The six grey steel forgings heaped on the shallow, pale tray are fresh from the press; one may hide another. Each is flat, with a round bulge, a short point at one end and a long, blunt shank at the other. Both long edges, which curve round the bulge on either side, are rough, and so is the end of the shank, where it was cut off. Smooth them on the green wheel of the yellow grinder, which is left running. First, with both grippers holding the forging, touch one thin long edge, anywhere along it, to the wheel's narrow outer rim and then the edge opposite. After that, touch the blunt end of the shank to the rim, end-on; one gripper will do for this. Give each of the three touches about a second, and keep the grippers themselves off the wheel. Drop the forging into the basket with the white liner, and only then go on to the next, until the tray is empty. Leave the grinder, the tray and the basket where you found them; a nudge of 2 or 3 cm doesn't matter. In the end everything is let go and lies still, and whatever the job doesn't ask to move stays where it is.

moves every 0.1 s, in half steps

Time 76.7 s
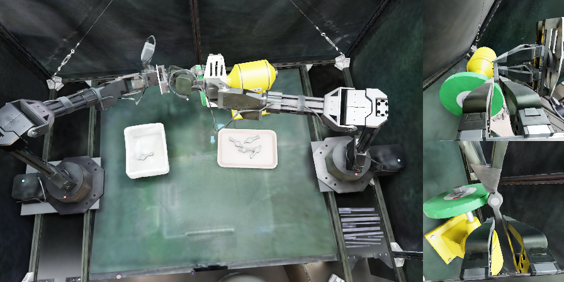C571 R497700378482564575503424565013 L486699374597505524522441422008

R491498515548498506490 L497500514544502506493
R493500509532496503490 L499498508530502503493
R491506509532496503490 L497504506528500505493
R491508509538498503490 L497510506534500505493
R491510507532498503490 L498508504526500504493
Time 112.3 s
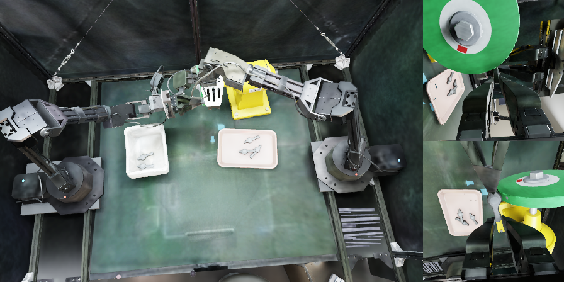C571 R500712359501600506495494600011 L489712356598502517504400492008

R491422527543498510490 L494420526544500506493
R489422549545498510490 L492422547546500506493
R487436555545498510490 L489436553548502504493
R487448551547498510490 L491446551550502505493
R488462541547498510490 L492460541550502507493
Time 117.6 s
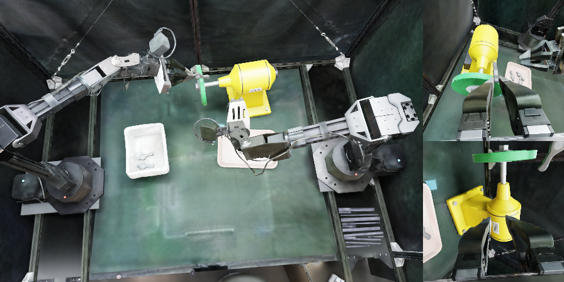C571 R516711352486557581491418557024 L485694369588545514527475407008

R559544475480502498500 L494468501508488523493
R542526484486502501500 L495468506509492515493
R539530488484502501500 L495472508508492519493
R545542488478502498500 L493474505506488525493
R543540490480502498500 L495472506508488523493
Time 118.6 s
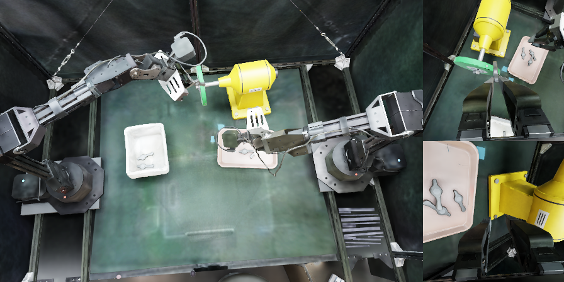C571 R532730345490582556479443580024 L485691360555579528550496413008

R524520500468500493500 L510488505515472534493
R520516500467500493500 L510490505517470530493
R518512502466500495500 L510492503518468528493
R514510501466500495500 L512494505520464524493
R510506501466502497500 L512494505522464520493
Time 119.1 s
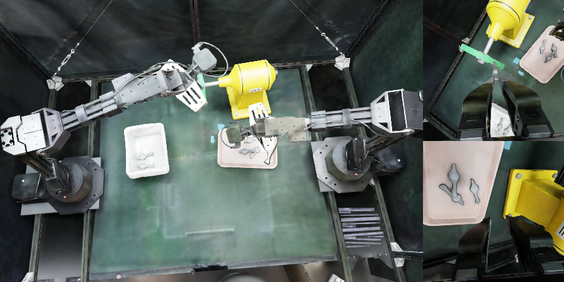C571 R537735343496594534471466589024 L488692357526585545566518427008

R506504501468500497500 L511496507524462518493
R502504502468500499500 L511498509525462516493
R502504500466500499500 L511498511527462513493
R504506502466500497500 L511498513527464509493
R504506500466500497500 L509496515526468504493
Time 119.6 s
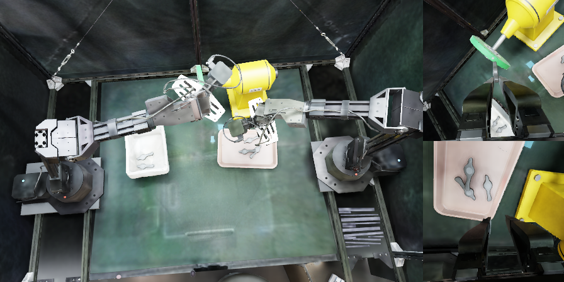C571 R540738342500599511465490593024 L490695354501578562578538451008

R504508500466500497500 L507496517522472502493
R500504502478502498500 L504492518518478500493
R493498505488504501500 L504488518516482497493
R491494505496504504500 L504488520514484497493
R491494505 L504490518514484497493
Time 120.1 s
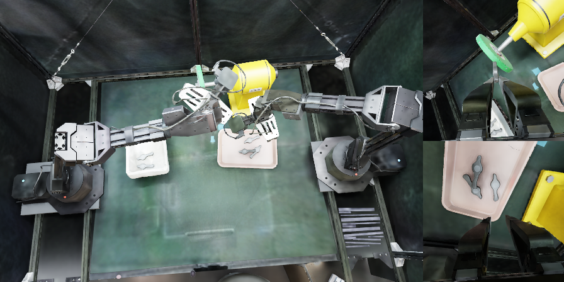C571 R541739342502600499464501593024 L491697355490571569582546465008

R491494505 L502492520511488495493
R493494505 L498490522507492495493
R495494508 L498492526505496494493
R495496506 L497496530505496494493
L495498532505496494493
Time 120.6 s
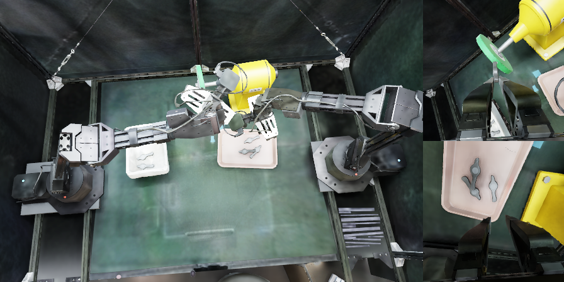C571 R540738343501600499466502594024 L492697355489570571583546468008

L493500532505494494493
L491496529504494496493
L489492527504494496493
L492492525504494496493
L492490525504496496493
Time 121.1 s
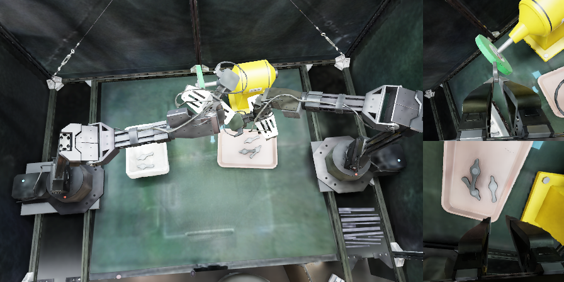C571 R540738343501600499466501594024 L492698355489570571583546468008

L492490525504496496493
L492492521
L492492521
L490492519
L490492519
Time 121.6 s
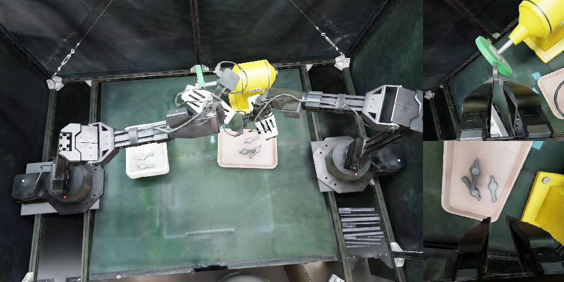C571 R540738343501600499466502594024 L493698356490569572583545468008

L490494519
L493494515
L493500511
L495502508
L495502506
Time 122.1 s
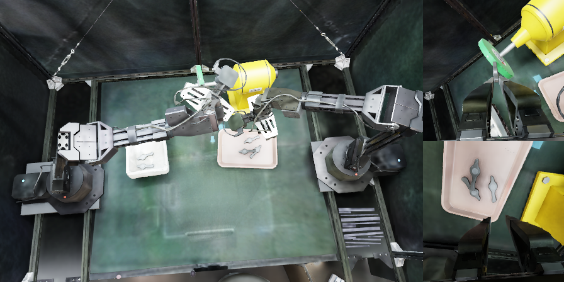C571 R540738343501600499466502594024 L492697357490568572584545469008

L491492491494494497493
L488484479489490493493
L469492465479484484493
L456498454474482478493
L447508443472486475493
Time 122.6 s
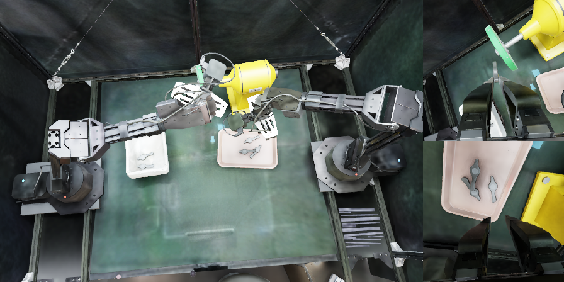C571 R540738343501600499466502594024 L485697355488577563591534476008

L443522439474490478493
L455524446480494482493
L452528449480492482493
L448534449476492482493
L454530454479494484493
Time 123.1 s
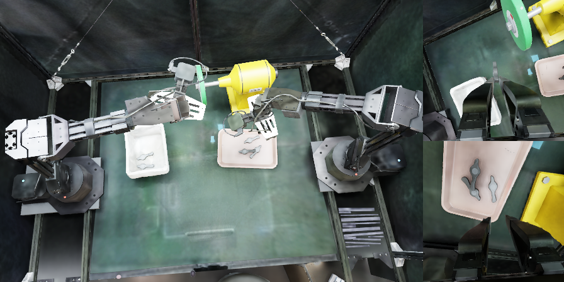C571 R540738343501600499466502594024 L473702348494586550597518481008

L452532453477492484493
L448538449475492484493
L456534454479492486493
R502508500 L454536454479492484493
R500514500 L450538449477492484493
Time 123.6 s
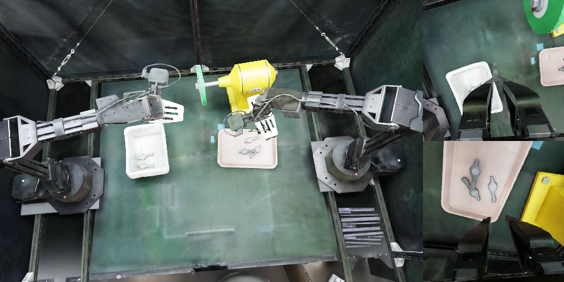C571 R540738343500600499466501594024 L460707342501593537599503490008

R502518500 L456534454477494486493
R506520499 L454540456477492486493
R509522495 L452548453475490484493
R510522497 L458544456477492486493
R511520495 L464554459477492486493
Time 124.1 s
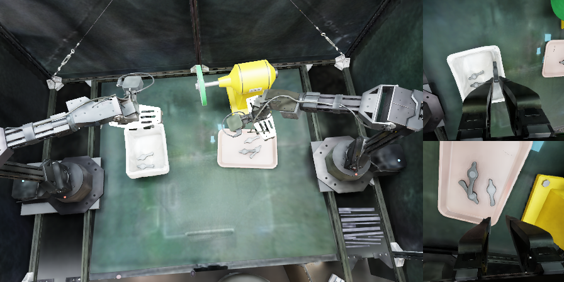C571 R539741343499600499466501594024 L446714336512597523599487502008

R509520495 L468566459475492484493
R508518497 L475562466477492486493
R508518497 L485572470475492486493
R511518495 L494582473471492483493
R511516495 L500566478477494488493
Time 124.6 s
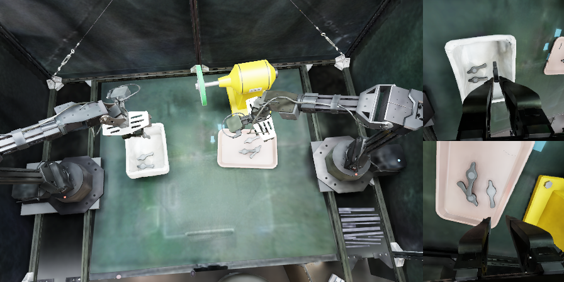C571 R538743343499600499466501594024 L440727333524597510596475515008

R511518495 L506556482487498493493
R511520495 L510556481492504499493
R511520495 L512546481494508501493
R511520495 L510530481496508504493
R511520495 L510518483496506504516
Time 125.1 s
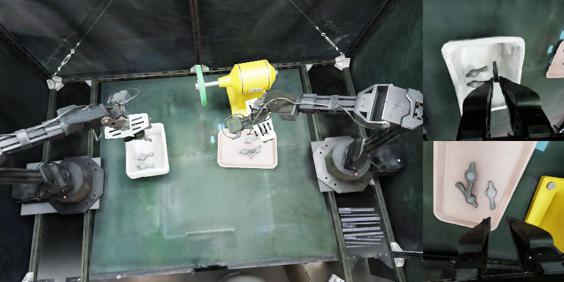C571 R538746343499600499466500594024 L440734333526596508595473518009

R511522495 L508516481494506503516
R511522495 L510500481494506503513
R511522495 L510486481494506503500
R511518495 L509484487496506502500
R511514495 L513476491
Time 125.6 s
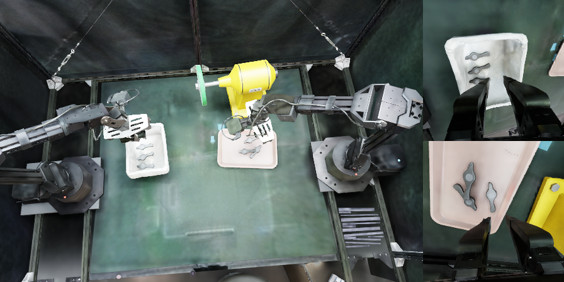C571 R538749343499600499466500594024 L439733331524597506595475517022

R511512495 L515474493
R511512495 L515474493
R511510495 L515476493
R511510495 L515476493
R511510493 L515478493
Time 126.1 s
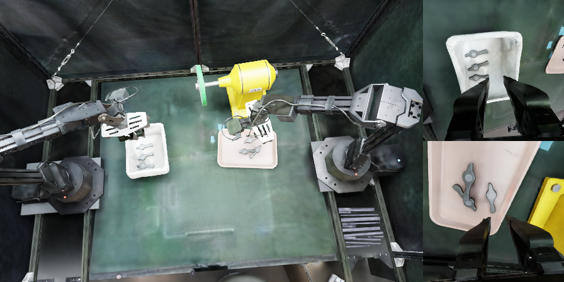C571 R538749343499600499466500594024 L439729331524597506595475517022

R511512493 L515478493
R509508495 L515482493
R504506496 L515488493
R502504496 L515492493
R502502496 L515494493
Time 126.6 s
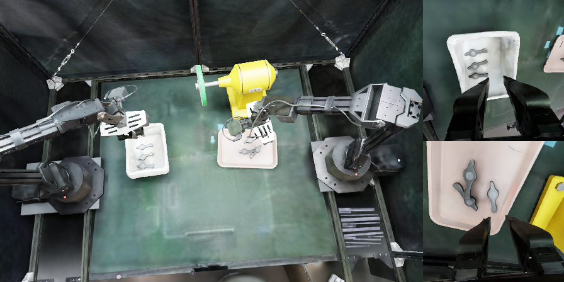C571 R539750343500600499466501594024 L439726331524597506595475517022

R502502498 L515494493
R502502498 L511498493
L506500497
L504502498
hold
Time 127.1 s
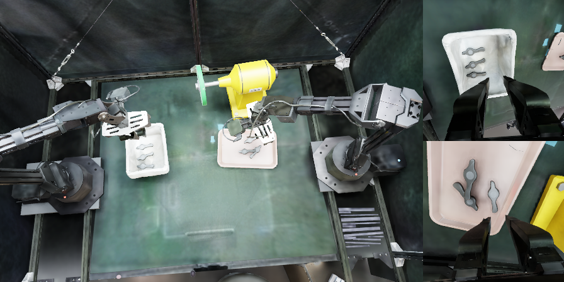C571 R540751343501600499466501594024 L441726330525597505596475516022

hold
hold
hold
hold
hold
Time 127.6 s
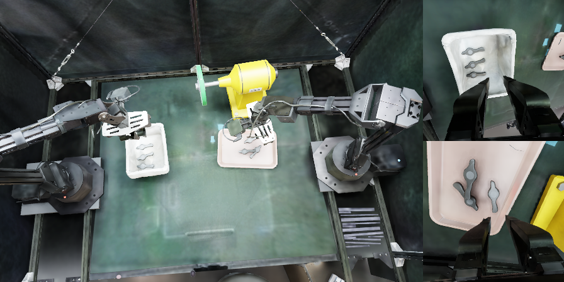C571 R540751343501600499466501594024 L441726330525597505595475515022

hold
hold
hold
hold
hold
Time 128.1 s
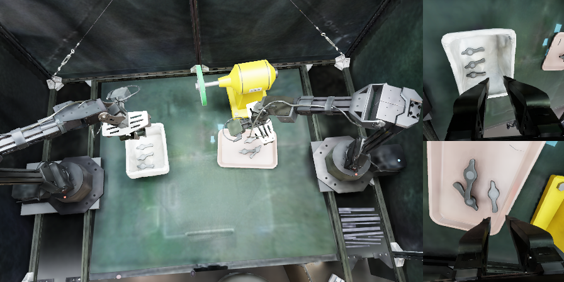C571 R540751343501600499466501594024 L441726330525597505595475515022

hold
hold
hold
hold
hold
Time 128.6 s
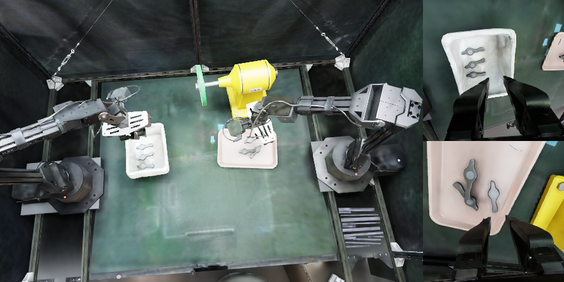C571 R540751343501600499466501594024 L441726330525597505595475515022

hold
hold
hold
hold
hold
